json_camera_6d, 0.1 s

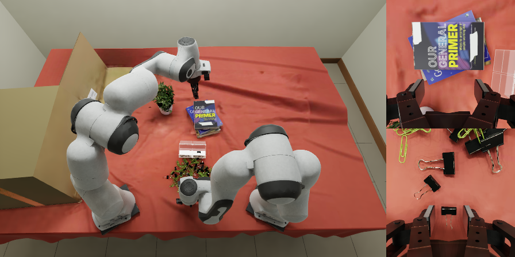R -19 393 1107, -1 49 87, 98 -15 9, 34. L 16 -198 1115, 13 47 87, 5 88 -48, 60. Camera 1181, 1 -48 -88
{"right": {"position": [-0.019, 0.393, 1.107], "rotation": [-0.178, -0.861, 0.477, 0.984, -0.153, 0.092], "gripper": 0.034}, "left": {"position": [0.016, -0.198, 1.115], "rotation": [0.990, -0.108, -0.092, 0.051, 0.876, -0.480], "gripper": 0.060}}

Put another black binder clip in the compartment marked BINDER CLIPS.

{"right": {"position": [-0.019, 0.393, 1.106], "rotation": [-0.178, -0.862, 0.475, 0.984, -0.153, 0.091], "gripper": 0.000}, "left": {"position": [0.017, -0.198, 1.114], "rotation": [0.990, -0.108, -0.091, 0.051, 0.875, -0.481], "gripper": 0.060}}
